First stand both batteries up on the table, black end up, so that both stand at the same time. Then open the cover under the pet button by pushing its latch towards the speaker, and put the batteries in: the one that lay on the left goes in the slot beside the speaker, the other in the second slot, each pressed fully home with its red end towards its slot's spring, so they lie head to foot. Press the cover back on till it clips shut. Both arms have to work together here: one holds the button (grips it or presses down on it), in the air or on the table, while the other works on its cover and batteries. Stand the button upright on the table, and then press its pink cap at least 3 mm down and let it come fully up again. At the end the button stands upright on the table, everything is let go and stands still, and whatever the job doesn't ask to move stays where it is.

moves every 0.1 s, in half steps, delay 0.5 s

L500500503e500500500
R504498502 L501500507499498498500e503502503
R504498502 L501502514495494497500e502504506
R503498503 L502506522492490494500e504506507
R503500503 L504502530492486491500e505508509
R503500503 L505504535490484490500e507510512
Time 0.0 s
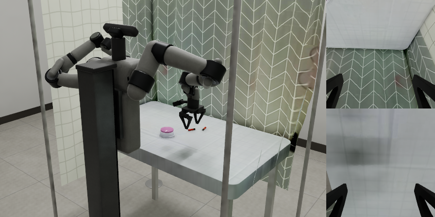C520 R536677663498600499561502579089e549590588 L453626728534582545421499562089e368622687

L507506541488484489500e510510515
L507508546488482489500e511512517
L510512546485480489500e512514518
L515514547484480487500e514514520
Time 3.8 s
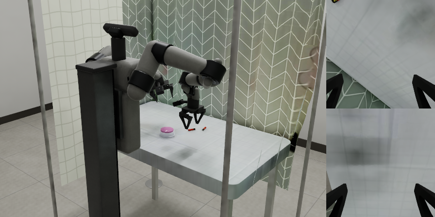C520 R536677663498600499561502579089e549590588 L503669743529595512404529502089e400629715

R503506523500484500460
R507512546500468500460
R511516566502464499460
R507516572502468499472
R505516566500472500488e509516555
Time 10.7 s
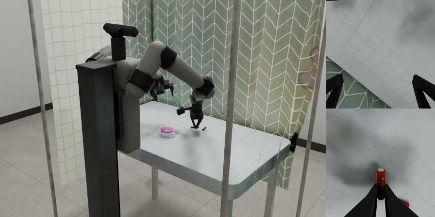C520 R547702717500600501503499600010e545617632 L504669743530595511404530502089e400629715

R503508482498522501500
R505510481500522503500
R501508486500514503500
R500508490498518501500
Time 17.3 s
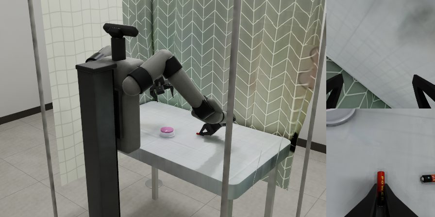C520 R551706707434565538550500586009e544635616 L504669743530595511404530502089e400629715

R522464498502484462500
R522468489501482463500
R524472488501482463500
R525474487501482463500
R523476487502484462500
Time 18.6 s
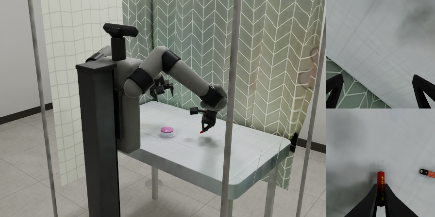C520 R556699700478595522511480597009e551618606 L504669743530595511404530502089e400629715

R523482481502484462500
R522484482501484463500
R523486484502482465500
R522486482502482465500
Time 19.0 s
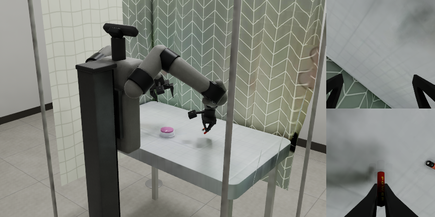C520 R559697696499598521493479598010e552613603 L504669743530595511404530502089e400629715

R518492480502484465500
R514494486503486469500
R509494492501490479500
R507496496500492482500
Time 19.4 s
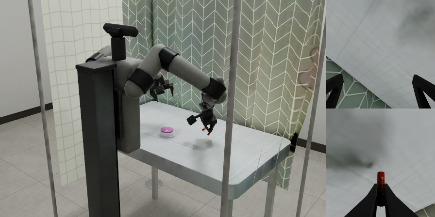C520 R564697691524594523473484595010e551609599 L504669743530595511404530502089e400629715

R503498500502492480500
R499502498500490482500
R500502500500492484500
R500504500501490479500
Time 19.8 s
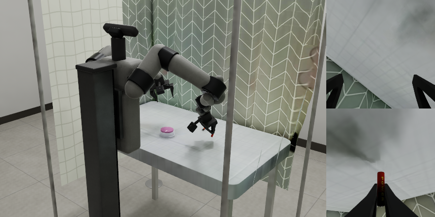C520 R566697688538589526463489592010e551608597 L504669743530595511404530502089e400629715

R498506501501486470500
R496506501502490480500
R498502501501498494500
R505494503
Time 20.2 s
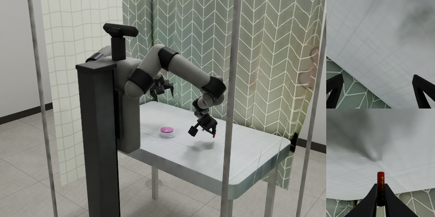C520 R567698688548583529456495589010e551609596 L504669743530595511404530502089e400629715

R505492503
R505492503
R505492503
R505492503
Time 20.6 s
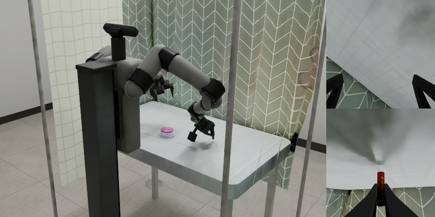C520 R566700687555577533449500586010e550611597 L504669743530595511404530502089e400629715

R505492503
R503496503
hold
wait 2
R498508501
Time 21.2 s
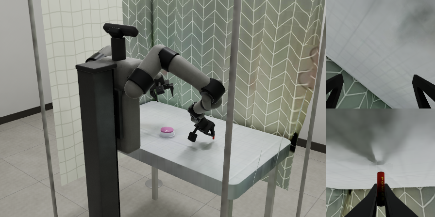C520 R566699688556576533449500586010e550611597 L504669743530595511404530502089e400629715

R498520501
R499522498
R497522497
R496516498
R494514499
R496510498
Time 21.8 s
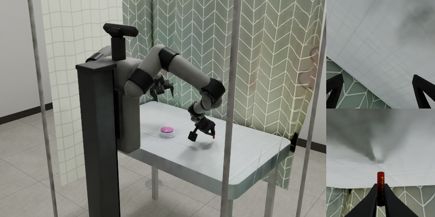C520 R567700688556576533449500586010e550611597 L504669743530595511404530502089e400629715

R496510498
R499508498500500500520
R499508498500500500520
R496508498500498500513
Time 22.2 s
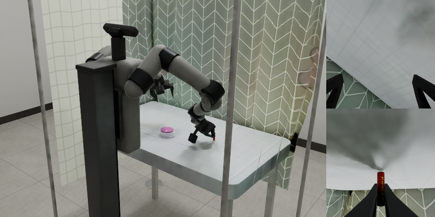C520 R567702688556576532450500587010e550613598 L504669743530595511404530502089e400629715

R496508498
R497506497
R497504497
hold
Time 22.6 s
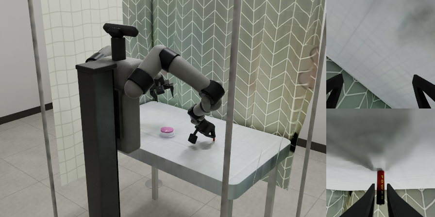C520 R567702688557576532450500587027e550613598 L504669743530595511404530502089e400629715

R484482490
R470462483
R470448491497488503500
R489438509494476502500
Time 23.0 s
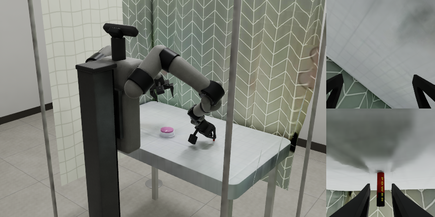C520 R566703688556576533449500586028e550612597 L504669743530595511404530502089e400629715

R491436539493470504500
R481436565494468505500
R479452582497470505500
R479476582498472504500
R484492562498480504500
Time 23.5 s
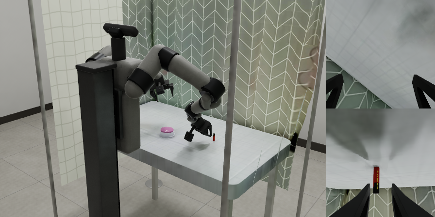C520 R561696687552578536442501581028e550608597 L504669743530595511404530502089e400629715

R479508559497480505500
R484516560497480505500
R487514557497480505500
R489508537497486503500
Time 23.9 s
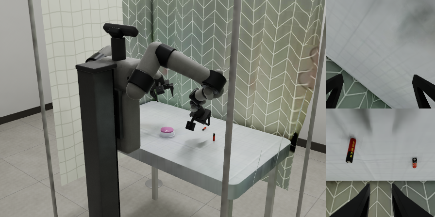C520 R558688702541581543425502566028e551604603 L504669743530595511404530502089e400629715

R494508528498488501500
R498510525498486501500
R499512524498486501500
R497510521498488501500
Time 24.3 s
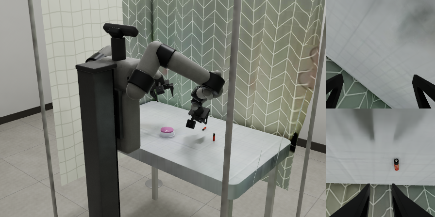C520 R555692710532584545418500557028e551607610 L504669743530595511404530502089e400629715

R496506517498492501500
R497504513498494501500
R499502508
R502502509
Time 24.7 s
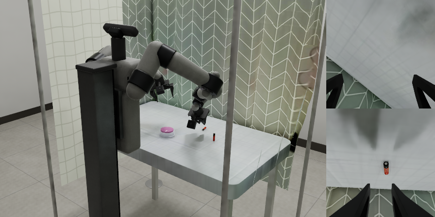C520 R554694715527584546413500550028e550609615 L504669743530595511404530502089e400629715

R504504507
R502506506
R501508504
R500504503
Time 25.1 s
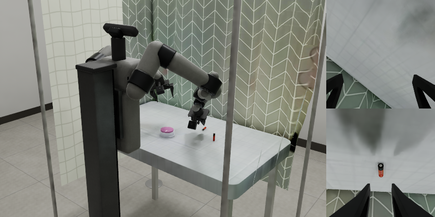C520 R554696718524585547411500546028e550611618 L504669743530595511404530502089e400629715

hold
hold
hold
R506520513500496500500
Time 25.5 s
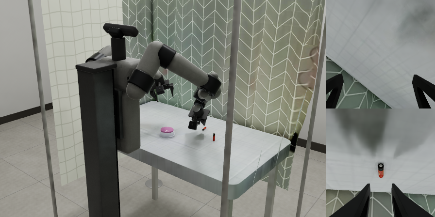C520 R554697718524585547411500546028e549611619 L504669743530595511404530502089e400629715

R512542527
R509546524
R497538518 Le498474510
R499520514 Le496470511
R503512510 L495498507
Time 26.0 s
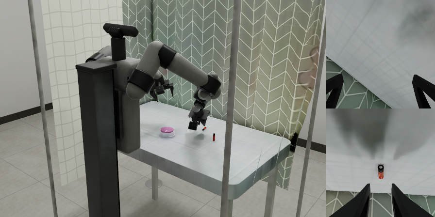C520 R555698720524585547411500545028e549613621 L504669743530595511404530502089e400629715

R502508506 L499498506
R501506504 L499504498
R500502503500500500480 L499504498
R500500500500500500480 Le499482506
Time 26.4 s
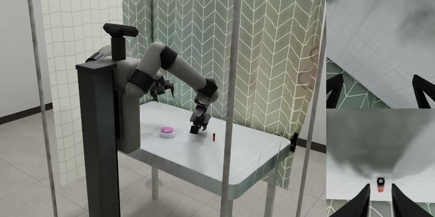C520 R557706723524585547410500545028e547617626 L504669742530595511404529503089e400627716

R502500499500500500490 Le499484506
L500496503
hold
hold
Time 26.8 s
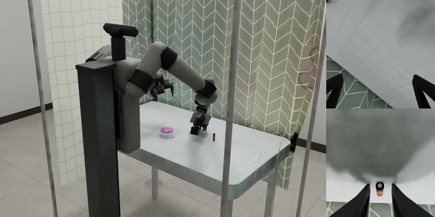C520 R557707724523585547410500544018e546619627 L504669743530595512405530502089e400625716

R502490499
R502480499
R500476500499510511500
R503476500499522524500
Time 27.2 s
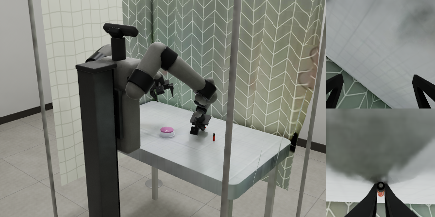C520 R557707725523585547410500544010e546619627 L504669743530595511404529502089e399624717

R505472496500528528500 Le499484506
R503476487499528530500 Le499482506
R499478480496526529500 L498498504
R498480481499526530500
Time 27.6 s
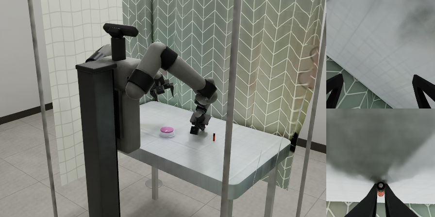C520 R556706724521586546411497546010e546618626 L504669743530595512405530502089e399623717

R494484477499528530500
R496488473497528531500
R498490473497528531500
R500488474499528530500
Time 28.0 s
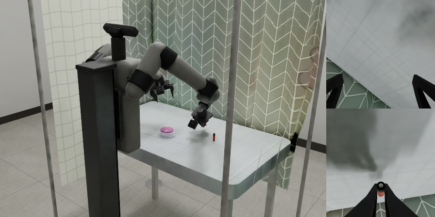C520 R557700723512590543424480562010e548617624 L504669743530595512405530502089e399622717

R497490474499528530500
R496492473497528528500 Le501486504
R497494471497528528500 Le501486504
R496492473497528531500
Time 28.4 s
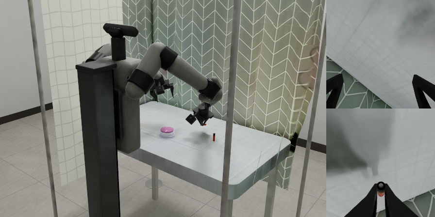C520 R555697719499591541443466575010e549616619 L504669743530595512405530502089e399621717

R499494470497528531500
R497494471497528531500
R496496470497528531500
R496496470499528530500
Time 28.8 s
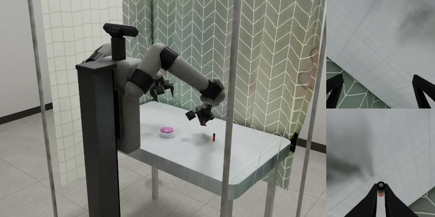C520 R553695714488590541466457584010e551615614 L504669742529595511404529502089e399621718

R496498470499528530500
R496498473497528531500
R496496473497528531500
R494496474499528530500
